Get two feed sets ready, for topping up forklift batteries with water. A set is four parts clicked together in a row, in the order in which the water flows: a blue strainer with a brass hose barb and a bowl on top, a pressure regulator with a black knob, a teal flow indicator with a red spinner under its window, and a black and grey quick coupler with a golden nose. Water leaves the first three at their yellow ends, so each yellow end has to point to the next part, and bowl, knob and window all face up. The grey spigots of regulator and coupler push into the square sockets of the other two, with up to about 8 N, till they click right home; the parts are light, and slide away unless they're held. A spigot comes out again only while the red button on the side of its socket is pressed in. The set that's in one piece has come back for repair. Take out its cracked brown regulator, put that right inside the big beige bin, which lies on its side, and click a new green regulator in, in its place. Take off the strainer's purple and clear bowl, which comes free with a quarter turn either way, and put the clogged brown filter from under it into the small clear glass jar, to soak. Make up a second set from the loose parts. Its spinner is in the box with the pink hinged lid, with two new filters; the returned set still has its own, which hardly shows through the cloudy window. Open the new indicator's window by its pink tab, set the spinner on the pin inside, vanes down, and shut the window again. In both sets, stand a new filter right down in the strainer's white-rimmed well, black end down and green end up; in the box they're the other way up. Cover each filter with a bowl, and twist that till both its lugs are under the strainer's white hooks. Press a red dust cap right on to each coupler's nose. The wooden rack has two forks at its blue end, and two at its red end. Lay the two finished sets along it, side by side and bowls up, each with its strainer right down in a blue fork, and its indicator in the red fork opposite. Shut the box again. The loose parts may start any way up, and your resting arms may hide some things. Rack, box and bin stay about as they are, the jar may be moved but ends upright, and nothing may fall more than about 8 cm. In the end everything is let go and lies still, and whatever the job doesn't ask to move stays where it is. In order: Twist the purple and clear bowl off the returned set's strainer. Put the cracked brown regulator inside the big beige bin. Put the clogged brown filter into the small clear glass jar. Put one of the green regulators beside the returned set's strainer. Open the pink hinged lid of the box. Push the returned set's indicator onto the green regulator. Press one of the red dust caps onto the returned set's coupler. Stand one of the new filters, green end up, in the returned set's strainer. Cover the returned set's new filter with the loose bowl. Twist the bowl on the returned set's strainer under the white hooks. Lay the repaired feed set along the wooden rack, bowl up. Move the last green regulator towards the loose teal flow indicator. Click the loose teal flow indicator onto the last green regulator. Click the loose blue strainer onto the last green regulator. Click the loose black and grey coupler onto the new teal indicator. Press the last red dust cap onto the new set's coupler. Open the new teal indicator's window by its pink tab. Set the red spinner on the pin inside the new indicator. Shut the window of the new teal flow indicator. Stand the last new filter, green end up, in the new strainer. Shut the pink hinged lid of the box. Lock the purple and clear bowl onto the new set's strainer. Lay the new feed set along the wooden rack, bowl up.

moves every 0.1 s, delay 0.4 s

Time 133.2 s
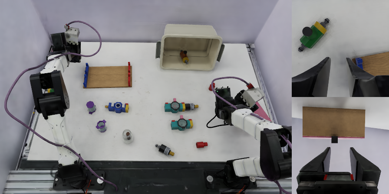C558 R621715371586531540458501591043 L419717446506559580599503490025

R506498489499504495500 L477491520507488501500
R505498491499503496500 L480493517507490501500
R503498494499502497500 L480493517507491501500
R501500496 L481493516507491502500
R500500497 L481492516507491502500
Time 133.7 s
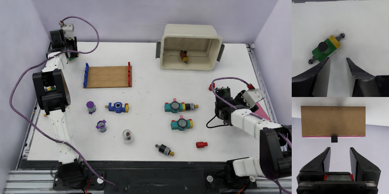C558 R622715370588528538461498592043 L412718456497555583600501502025

L481490516507492502500
L482490516507492502500
L482489515507492502500
L483488512507493502500
L484486511506494502500
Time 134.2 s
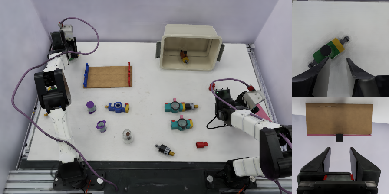C558 R623714368590525535463500593043 L410722458494555584600500507025

L485485510506494502500
L486485510506494502500
L486486509506494502500
L486486509506495503500
L488487508505495503500
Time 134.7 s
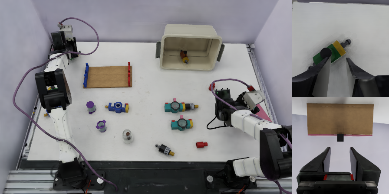C558 R623714368590525535464500593043 L409723460493553584600499508025

L490490505504496502500
L495495503
hold
L501502499
L502502499
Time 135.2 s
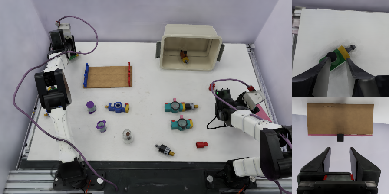C558 R623714368590525535464500593043 L406720462489550586599500512025

L502503499
L502502499
L502503499
L502502499
L502503499
L502503499
L502502499
L501503499
L501502499
L501502499
L501502499
L501502499
L501502499
L501502499499501500525
L501502499499501500525
L501502499499500500518
L501502499
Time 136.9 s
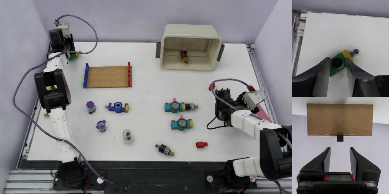C558 R623714368590526535463500593043 L405719463487548587599501514025

L500502499
L499502499
L500502499
R500506501 L499508499
R500510501 L498511500499499500500
R500513501 L497514500
R500512501 L497513500
